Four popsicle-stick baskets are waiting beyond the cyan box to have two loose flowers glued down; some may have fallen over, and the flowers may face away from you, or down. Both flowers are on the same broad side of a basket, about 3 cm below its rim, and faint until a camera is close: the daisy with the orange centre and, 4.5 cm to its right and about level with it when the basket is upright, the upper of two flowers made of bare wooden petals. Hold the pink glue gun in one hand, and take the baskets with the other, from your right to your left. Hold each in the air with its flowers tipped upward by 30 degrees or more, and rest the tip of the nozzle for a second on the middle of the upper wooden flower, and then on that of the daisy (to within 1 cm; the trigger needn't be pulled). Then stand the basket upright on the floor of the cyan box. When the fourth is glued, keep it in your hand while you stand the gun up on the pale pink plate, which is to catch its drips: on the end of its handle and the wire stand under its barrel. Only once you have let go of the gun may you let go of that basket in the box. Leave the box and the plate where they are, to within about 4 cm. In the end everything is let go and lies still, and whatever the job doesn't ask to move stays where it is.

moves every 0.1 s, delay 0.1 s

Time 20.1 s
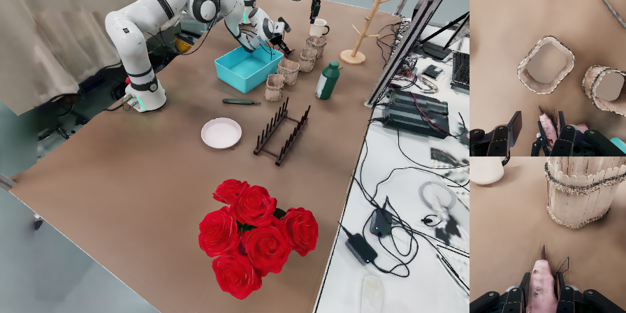C554 R584691593567572520527501404034e461595518 L609644590501600500485500401046e541531677

hold
R500493500 L500500500500500500490
R500485500 L500500500500500500490
R500471500 L500500500500500500493
R499465499
R499468499
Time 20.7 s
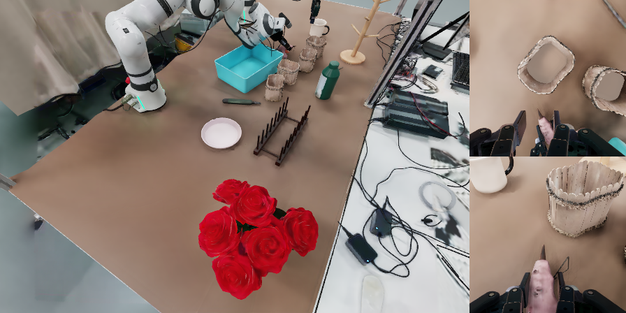C554 R584683593567571520527501404034e460590518 L609644590501600500485500401036e541531677

R499470499
R499469499
R499464499
R499476499
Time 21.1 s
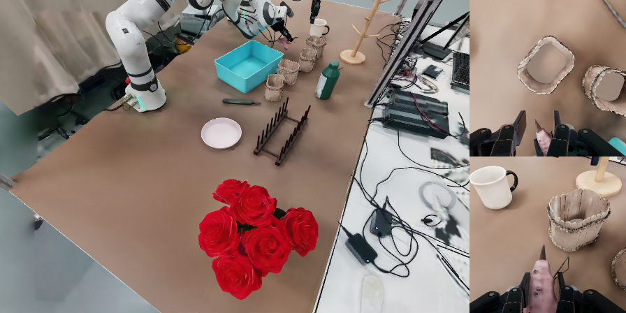C554 R584669593567571520527501404034e459580516 L609644590501600500485500401036e541531677

R497480494499501501490
R495477488498503501490
R495470486498504501490
R490475481497506502490
